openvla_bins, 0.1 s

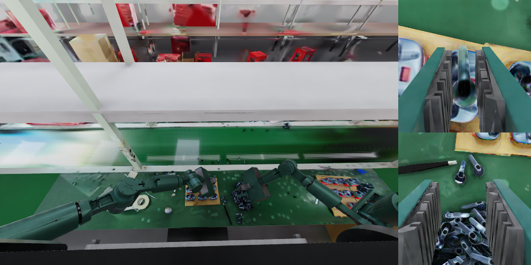R 224 342 766, -50 62 61, -17 -76 63, 25. L 90 338 863, 48 47 74, 27 73 -63, 13. Base. Camera 945, 1 -64 -76

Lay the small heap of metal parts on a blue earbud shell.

128 129 129 128 128 128 81 127 130 131 128 128 128 28 128 128 128
